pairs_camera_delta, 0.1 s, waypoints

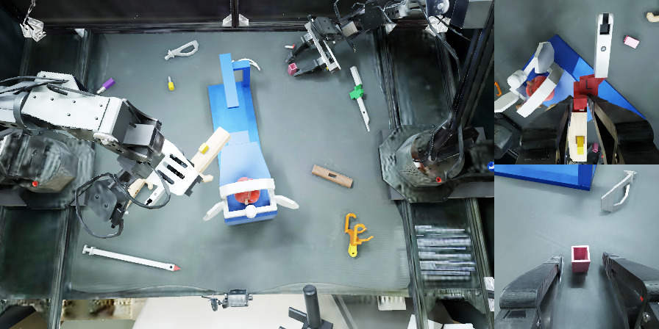R 131 -276 890, -81 45 39, -40 -89 19, 40. L -117 20 572, 16 35 92, -79 -52 33, 14. Camera 812, 1 -25 -97

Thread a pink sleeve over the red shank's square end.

R: position x=+1 y=+2 z=+3 rotation rx=-1.0 ry=+0.2 rz=-0.8 grip=-1 | L: position x=+0 y=+0 z=+0 rotation rx=-0.2 ry=-0.1 rz=+0.1 grip=-14
